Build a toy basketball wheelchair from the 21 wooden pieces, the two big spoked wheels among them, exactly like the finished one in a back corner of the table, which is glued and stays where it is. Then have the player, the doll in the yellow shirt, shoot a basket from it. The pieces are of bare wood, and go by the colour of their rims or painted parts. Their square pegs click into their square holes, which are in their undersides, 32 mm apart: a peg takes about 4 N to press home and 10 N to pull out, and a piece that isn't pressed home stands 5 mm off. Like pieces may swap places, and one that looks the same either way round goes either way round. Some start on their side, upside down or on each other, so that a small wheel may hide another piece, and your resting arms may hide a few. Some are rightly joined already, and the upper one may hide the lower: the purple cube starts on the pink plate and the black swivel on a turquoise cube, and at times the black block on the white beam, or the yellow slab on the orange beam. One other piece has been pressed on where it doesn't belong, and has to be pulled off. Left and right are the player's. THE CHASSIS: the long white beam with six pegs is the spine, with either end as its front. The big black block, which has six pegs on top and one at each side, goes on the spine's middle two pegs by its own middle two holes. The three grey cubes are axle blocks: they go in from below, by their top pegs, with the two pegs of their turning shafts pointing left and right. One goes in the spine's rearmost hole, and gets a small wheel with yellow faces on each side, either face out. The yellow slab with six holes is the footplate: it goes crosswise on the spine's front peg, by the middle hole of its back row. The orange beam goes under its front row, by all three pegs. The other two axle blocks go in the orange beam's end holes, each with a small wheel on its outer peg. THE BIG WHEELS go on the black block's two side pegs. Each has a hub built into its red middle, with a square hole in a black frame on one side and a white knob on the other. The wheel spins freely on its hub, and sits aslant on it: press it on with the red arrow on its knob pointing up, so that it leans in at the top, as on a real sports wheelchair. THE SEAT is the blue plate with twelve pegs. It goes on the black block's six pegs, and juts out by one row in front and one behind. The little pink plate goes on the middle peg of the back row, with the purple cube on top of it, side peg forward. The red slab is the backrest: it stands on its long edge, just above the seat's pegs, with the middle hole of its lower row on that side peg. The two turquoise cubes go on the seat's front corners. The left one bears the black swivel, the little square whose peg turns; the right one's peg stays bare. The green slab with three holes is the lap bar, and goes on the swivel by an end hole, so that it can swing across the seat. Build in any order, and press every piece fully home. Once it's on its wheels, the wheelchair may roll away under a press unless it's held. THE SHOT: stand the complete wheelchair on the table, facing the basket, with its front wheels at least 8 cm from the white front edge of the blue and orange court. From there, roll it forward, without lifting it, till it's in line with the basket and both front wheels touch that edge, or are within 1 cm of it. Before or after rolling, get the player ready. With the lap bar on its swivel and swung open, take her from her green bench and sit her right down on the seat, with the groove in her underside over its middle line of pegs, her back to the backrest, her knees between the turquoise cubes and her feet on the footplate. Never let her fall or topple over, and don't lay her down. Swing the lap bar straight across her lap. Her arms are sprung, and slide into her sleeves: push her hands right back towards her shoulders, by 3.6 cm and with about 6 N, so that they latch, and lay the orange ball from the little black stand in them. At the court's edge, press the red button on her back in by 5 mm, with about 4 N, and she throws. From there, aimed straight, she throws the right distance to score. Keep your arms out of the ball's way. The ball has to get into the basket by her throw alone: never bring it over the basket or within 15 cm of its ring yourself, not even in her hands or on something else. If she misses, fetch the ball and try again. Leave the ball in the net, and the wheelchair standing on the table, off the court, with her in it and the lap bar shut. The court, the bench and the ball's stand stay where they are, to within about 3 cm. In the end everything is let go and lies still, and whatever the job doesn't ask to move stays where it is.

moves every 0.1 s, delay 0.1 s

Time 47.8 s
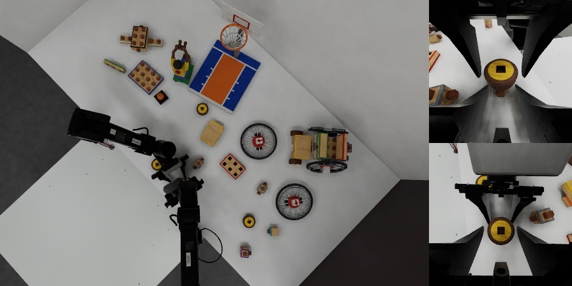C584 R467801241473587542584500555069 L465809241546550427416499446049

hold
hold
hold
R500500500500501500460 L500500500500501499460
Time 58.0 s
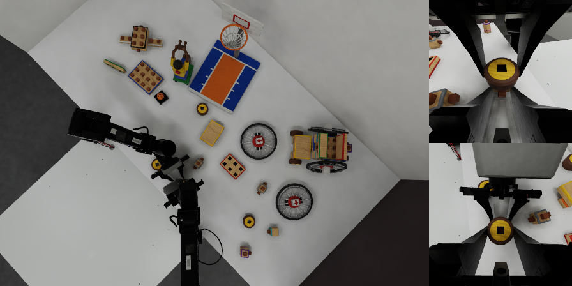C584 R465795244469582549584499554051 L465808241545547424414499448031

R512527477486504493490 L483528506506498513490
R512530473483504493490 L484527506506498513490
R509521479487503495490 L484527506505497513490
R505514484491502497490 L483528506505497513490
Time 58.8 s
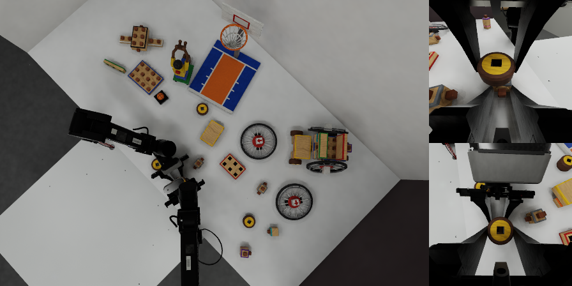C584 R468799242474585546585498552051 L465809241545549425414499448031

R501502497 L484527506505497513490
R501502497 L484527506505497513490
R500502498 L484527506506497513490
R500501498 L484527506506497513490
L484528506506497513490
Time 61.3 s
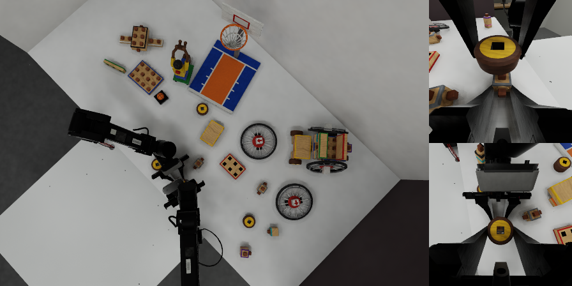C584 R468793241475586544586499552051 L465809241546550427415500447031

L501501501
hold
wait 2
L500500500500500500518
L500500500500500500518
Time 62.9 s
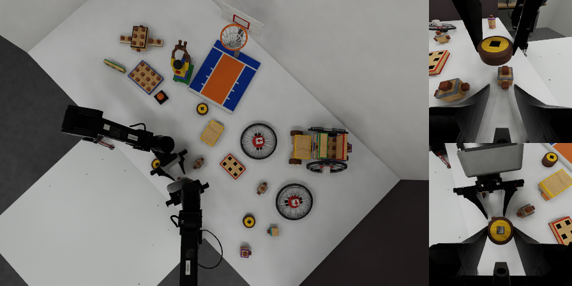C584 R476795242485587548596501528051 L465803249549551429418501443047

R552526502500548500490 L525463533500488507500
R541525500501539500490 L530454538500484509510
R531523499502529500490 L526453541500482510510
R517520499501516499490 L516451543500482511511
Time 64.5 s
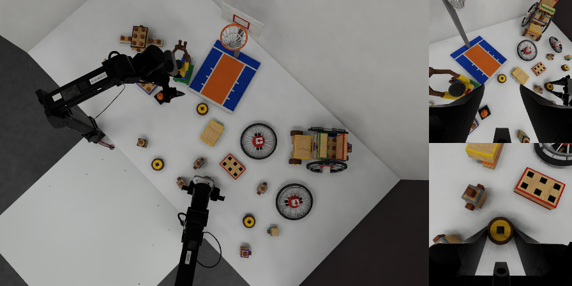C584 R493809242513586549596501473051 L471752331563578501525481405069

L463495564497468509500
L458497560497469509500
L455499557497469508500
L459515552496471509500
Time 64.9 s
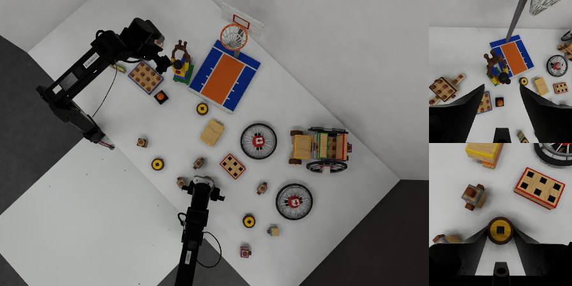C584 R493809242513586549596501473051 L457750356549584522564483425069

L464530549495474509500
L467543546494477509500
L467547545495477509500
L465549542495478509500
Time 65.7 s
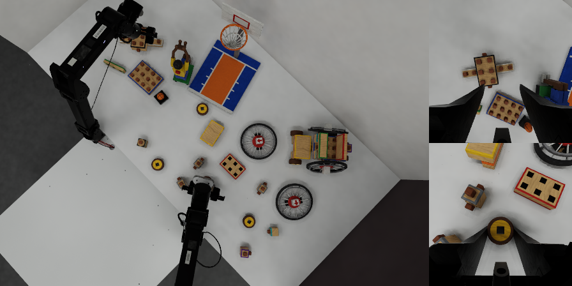C584 R493809242513586549596501473051 L425785391507596526598497483069

L480529515499491504500
L493514508500496501500
L497506504
L499502501
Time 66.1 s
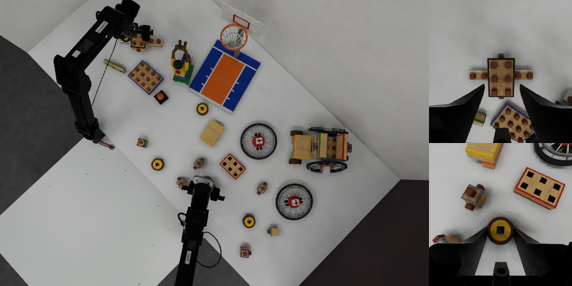C584 R493809242513586549596501473051 L420792394503597525600499491069

hold
hold
hold
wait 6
L500508502501501501500
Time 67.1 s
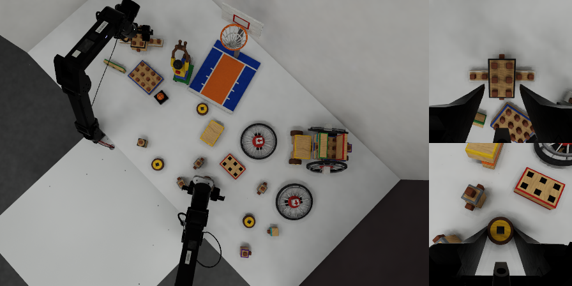C584 R493809242513586549596501473051 L420793394502597525600500491069

L500516503
L500518504
L501516505
L501516506
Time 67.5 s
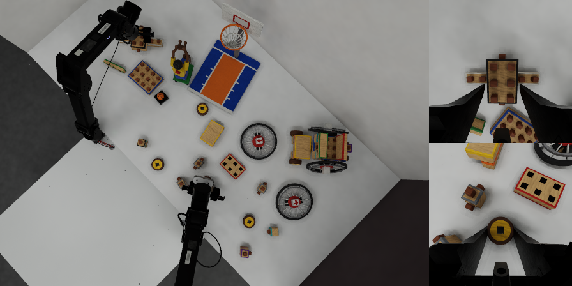C584 R493809242513586549596501473051 L420799395502597526600501491069

L500517506
L500514505
L499510504
L499505503
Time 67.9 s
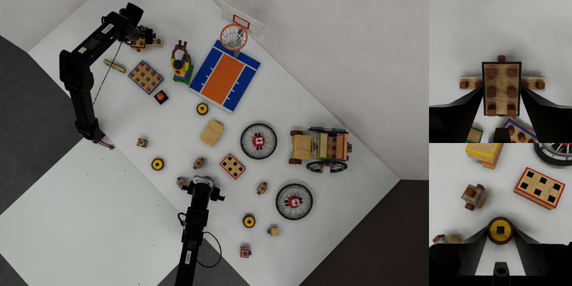C584 R493809242513586549596501473051 L420803397502597526600501491069

L499503502
hold
hold
hold
R500500499500500500514 L499501500500500500460
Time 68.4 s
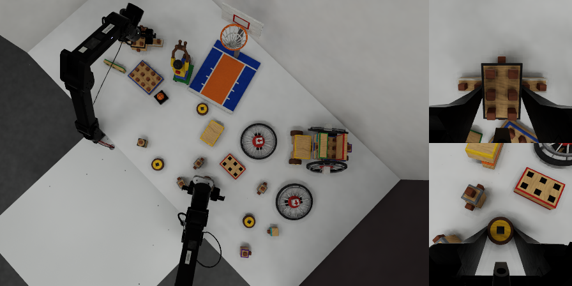C584 R493809242513586549596501473051 L420804397502597526600501490069

R501500499500500500514 L499500500500500500460
R500500499500500500512 L500500500500500500460
R498498502 L500500500500500500460
R498498502 L500500500500500500460
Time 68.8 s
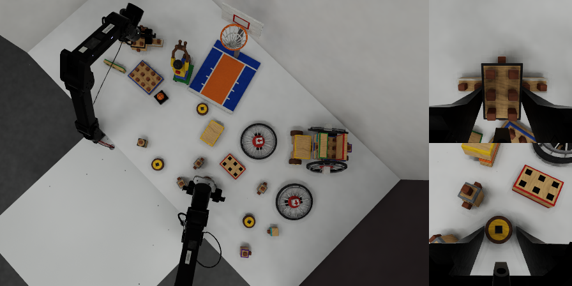C584 R493810241514587548596500472064 L420804397502597526600501490063

R498498502
R498499502
R498492498 L500497500
R497485494 L500493500
R496479489 L502484496500502500490
R495477485 L505475494501503499490
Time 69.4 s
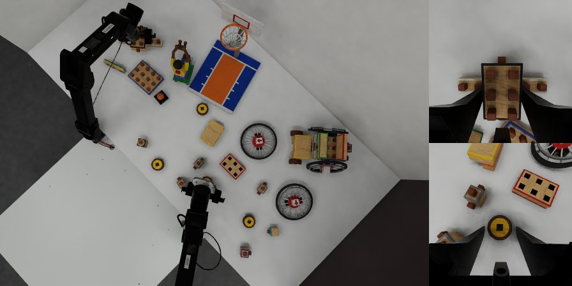C584 R492805240513586549596500473064 L420803396501597525599501490063

R496484489 L514468483503508498490
R499493493 L521467473504513498490
R501498496 L524470463503516497490
R501498499 L523473459503517497490
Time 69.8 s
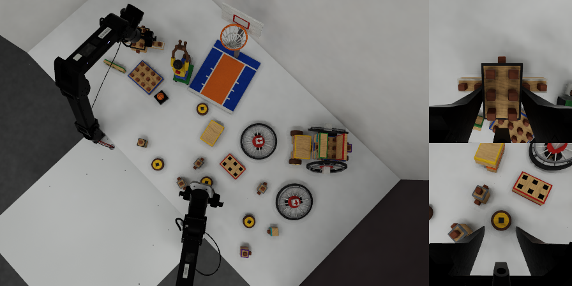C584 R491801237512587549596501474064 L425793389506596528598500479063

R502498500 L520474457504518497490
R502498500 L519474456505519497490
R502499500 L516476456505519496490
R501499501 L515478454505520496490
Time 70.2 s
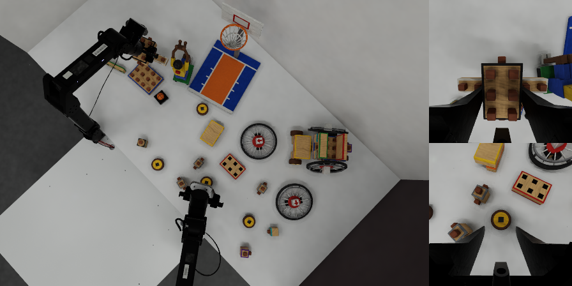C584 R491801236512587548596501473064 L431784372515594530590499457063

R501499501 L512480453506520496490
L510481452506521495490
L506483451506521495490
L505485451506522495490
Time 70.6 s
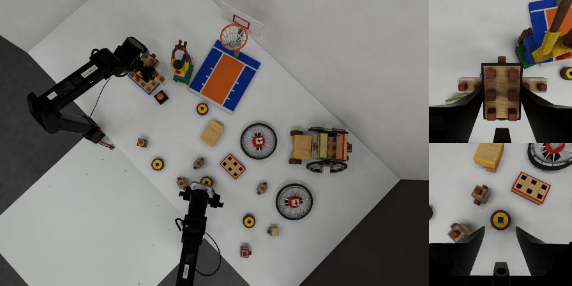C584 R491800237513587548596501473064 L434777351528591531574500432063

L508492453505523496490
L512498456504524497490
L522508461501526501490
L530513465500527503490
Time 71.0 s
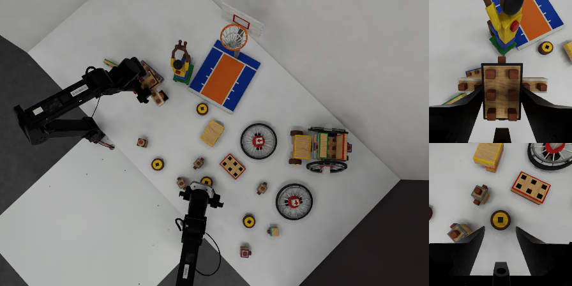C584 R491800237513587548596501473064 L436777335536590526553503415063

L533518465499527504490
L532518463498527504490
L530519461498528504490
L529518459498527504490
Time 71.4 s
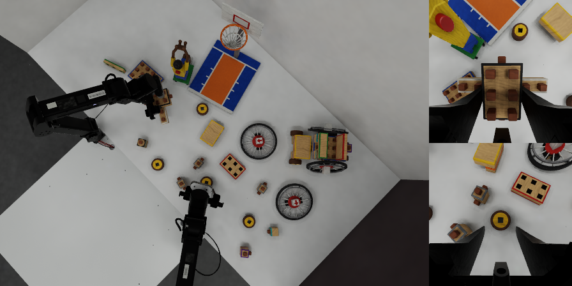C584 R491800237513586548596501473064 L448788320533594509516504401063

L525518458499527504490
L522519457498526504490
L517518462498522503490
L514516467498518501490
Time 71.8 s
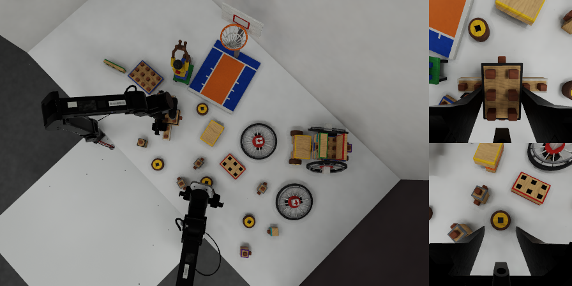C584 R491800237513586549596501473064 L455798305525597498483502401063

L509513480498511499490
L505513489498506499490
L503510495
L503507496
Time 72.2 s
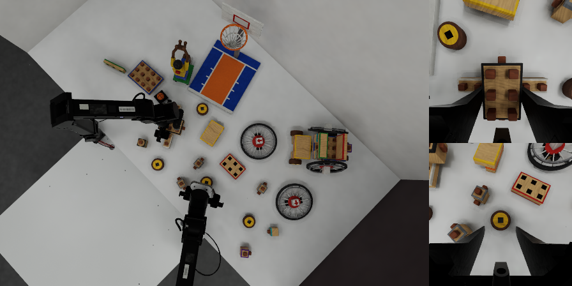C584 R491800237513586549596501473064 L456804300523597495474501403063

L504502496
L503500496
L502499496
L502499496
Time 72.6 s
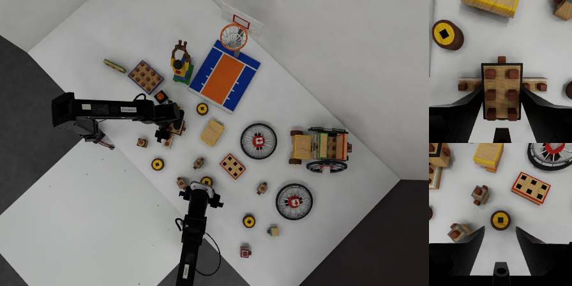C584 R491800237513586549596501473064 L457805300524597495473501404063

L502499497
L502498497
L501499497
L501499497
L501499498
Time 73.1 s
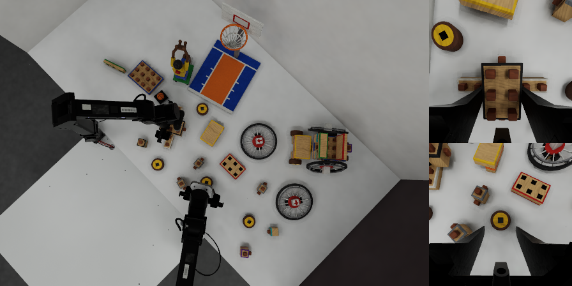C584 R491800237513586549596501473064 L457805300524597494473501404063

hold
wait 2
L500499499499500500514
L500499499499500500506
hold
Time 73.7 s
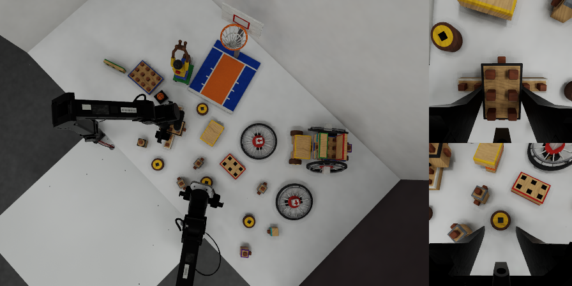C584 R491800237513586549596501473064 L457804299525597492473500404070

L499500502
L499500502
L499500502
L499501502
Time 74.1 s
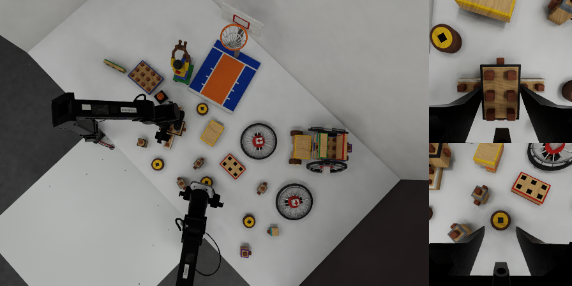C584 R491800237513586549596501473064 L457804299525597492473499404069

R501488507498501501500 L497493503
R503477515495502503500 L496486502
R505467530492504505500 L494472503
R505463538488505507500 L492463503501501501500
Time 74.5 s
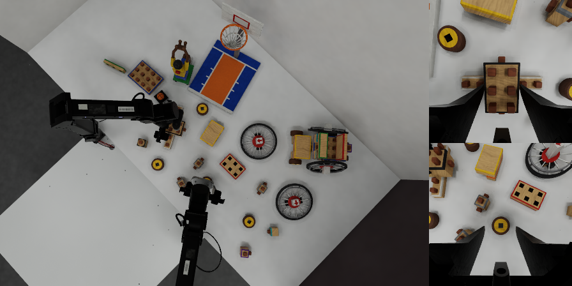C584 R492793242513588545596501471064 L457800300525597493473500404069

R505467545487506507508 L492461502
R504475546486507508508 L492464500
R504487547485507508509 L493479500
R504494548485507507506 L495493500
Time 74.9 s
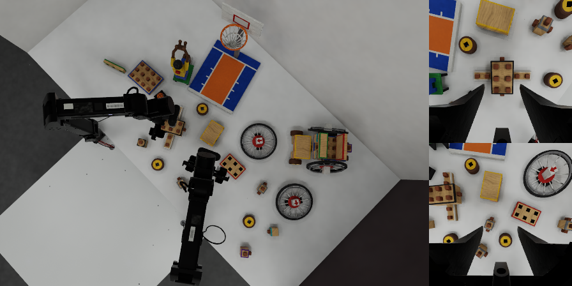C584 R496779265508596529592504462074 L455784300526596494473501404069

R504505546485508507506 L497501500
R503513544485508507500
R502524539484508506500
R502531535484508506500
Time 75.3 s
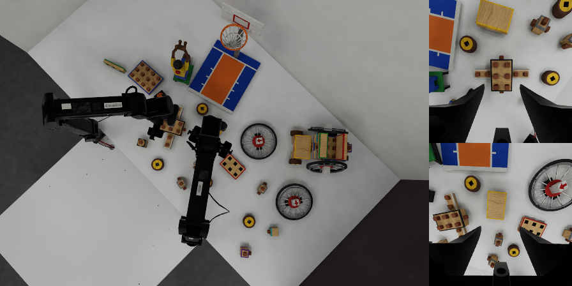C584 R498781284504599514588503453080 L454784300524597494473500404069

R500531521487506504500
R499529509491504503500
R499517501495502502500
R498509499497501502500
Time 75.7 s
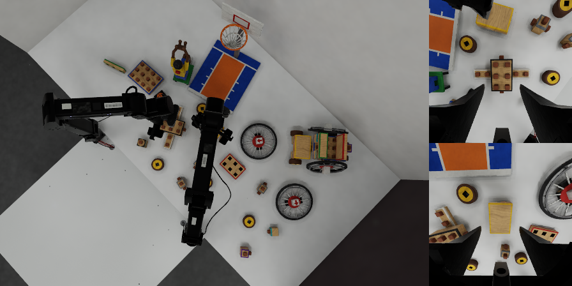C584 R498792293501600502585500447080 L454785300524597494472501404069

R499504497
R499504497
R499504497
R499504497
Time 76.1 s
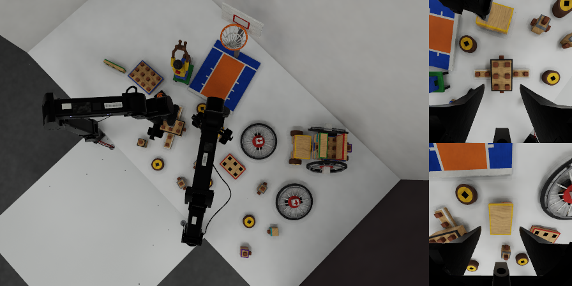C584 R498792294500600501585501447080 L454785300524597494472501404069

R499503497
R500502498
hold
hold
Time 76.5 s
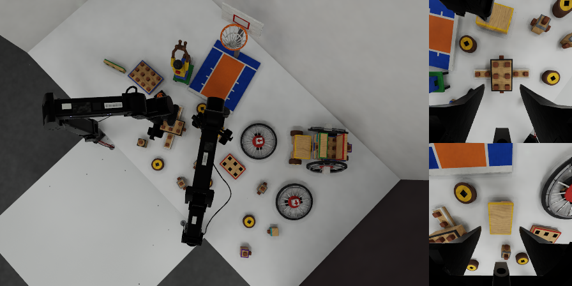C584 R498793293499600500585501447080 L454785300524597494472501404069

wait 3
R499515499
R498530498
R499528501
R500518505503500499500
R501509505503500499500
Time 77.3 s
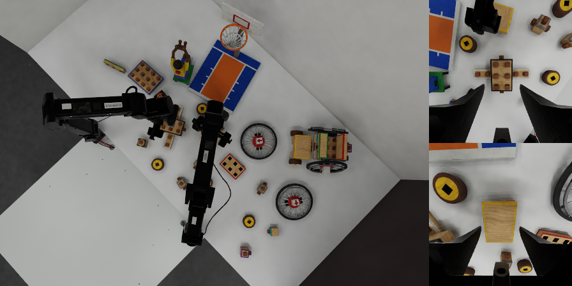C584 R497804292499600497585500447080 L454785300524597494472501404069

R501506504
R501502503
R501500502
hold
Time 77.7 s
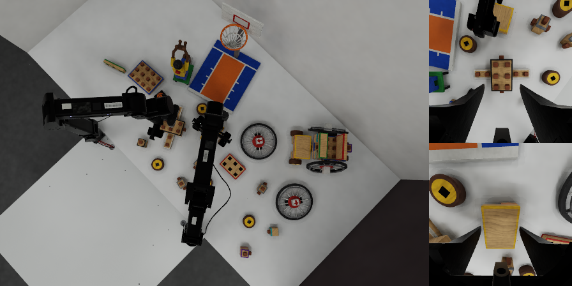C584 R497806292499600499585500447080 L454785300524597494472501404069

hold
R501499501501500499460
R501499501501500499460
R501499501501500499460
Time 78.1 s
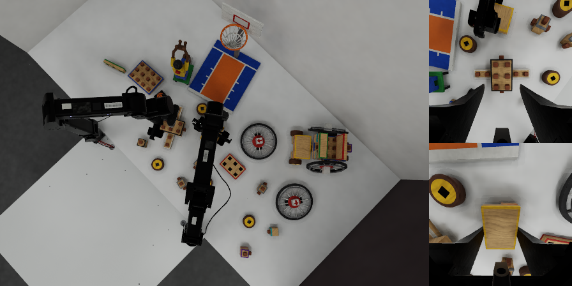C584 R497806292499600499585500447063 L454785300524597494472501404069

R501499501501500499460
R501499501501500500460
R500499501501500500460
R500491500 L498500515501494500500
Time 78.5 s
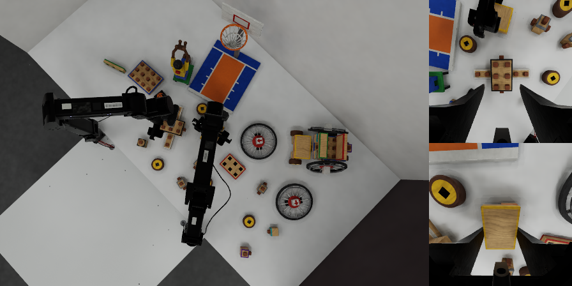C584 R498806293499600499585500447063 L454785300524597494472501404069

R500483499 L496500529501489500500
R492470499500505500490 L489501551501482501500
R484463498499510500490 L483501563500477501500
R462473494499523501490 L477501563500476500500
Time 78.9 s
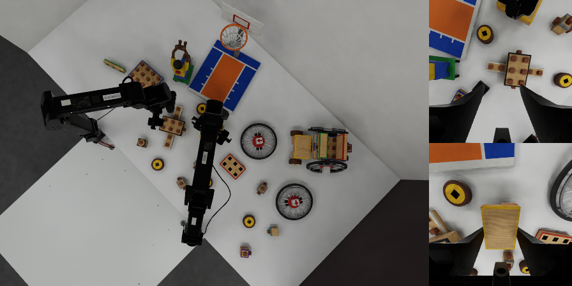C584 R496798293500600501583501444063 L451785315524597499490501400069

R446486490498535502490 L475500555500479500500
R438495488498542502490 L484500533500487500500
R439498486499545502490 L492500515500494500500
R442498482500547502490 L499500503
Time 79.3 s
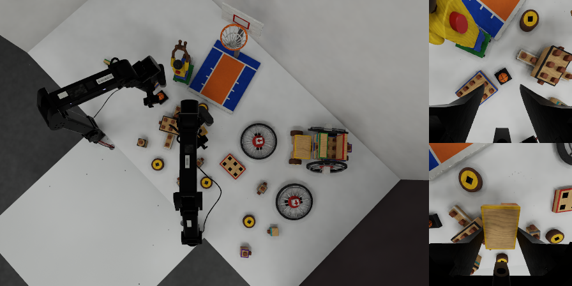C584 R473793289499600500548500412063 L443785334523597506515502401069

R443497481500547502490
R446499478499547501490
R449501475499546501490
R465514480499535501490
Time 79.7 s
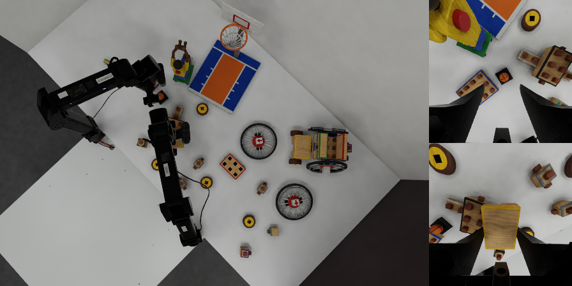C584 R453792283499600501500501400063 L443785334523597506516502401069

R479526486499524501490
R492524494499513500490
R497514498500506500490
R500506500
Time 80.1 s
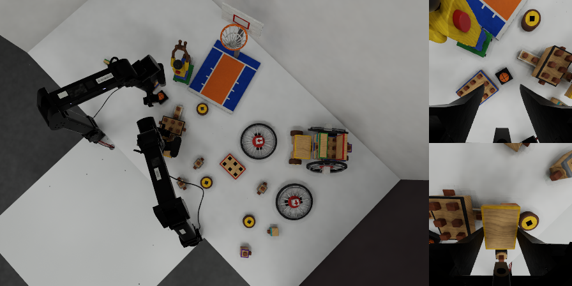C584 R445800278498600501473501404063 L443785334523597506516502401069

R501503498
R501501498
R501501497
R501501497
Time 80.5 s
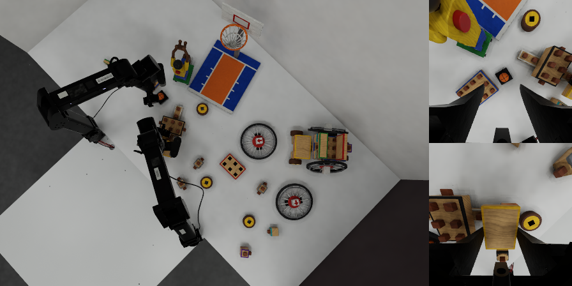C584 R445800278498600502473501404063 L443785334523597506516502401069

R501501498
R501501498
R501501498
hold
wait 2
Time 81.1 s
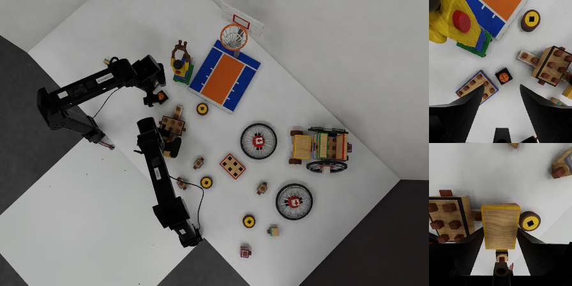C584 R445800278499600501472500404063 L443785334523597505516502401069

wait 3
R502500500
R504500500
R507500500
R508499500501499501490
R506498500
R503498501
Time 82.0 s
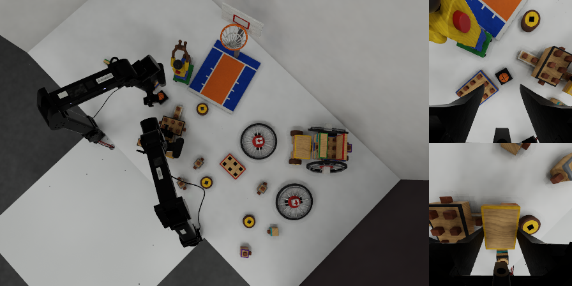C584 R448801277499600500471500404063 L443785334523597506516502401069

R501503501
R500506501
R499504502
R498502502
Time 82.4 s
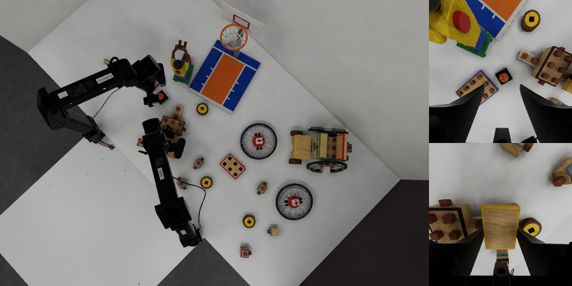C584 R449803277499600500472500404063 L443785334523597506516502401069

R499501501
hold
R499500501
R499500501
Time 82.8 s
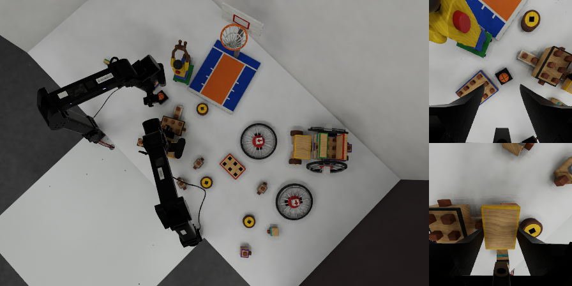C584 R449803277499600501472500404063 L443785334523597506516502401069

R499501501
R499502501
R499502501
R499502501
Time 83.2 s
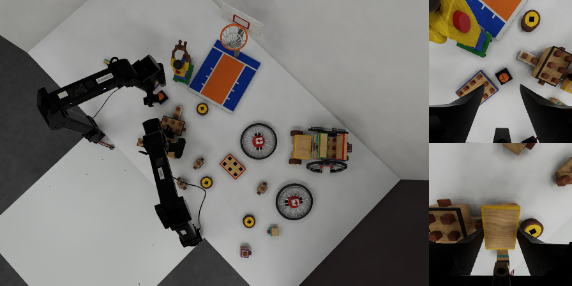C584 R449803278499600501472500404063 L443785334523597506516502401069

R499502501
R499503500
R499504500
R499505500
R499505500
R499505500
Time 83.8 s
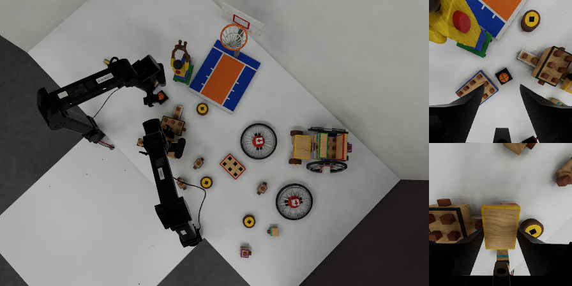C584 R449803278498600501473501404063 L443785334523597506516502401069

R499505500
R499505500
R499505500
R499505500
R499505500
R499505500
R498500500
R498496500
R498497501
R498498501
R498501501
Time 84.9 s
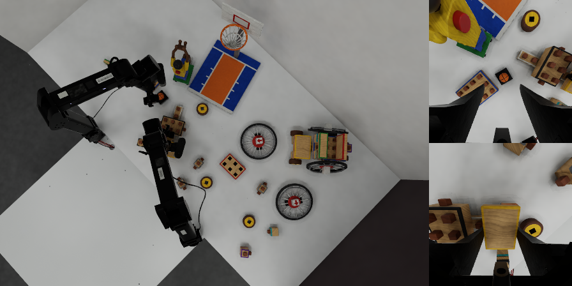C584 R449803278498600501473500404063 L443785334523597506516502401069

R498502501
R497502501
R496502501
R497502502
R499501503
R501500502
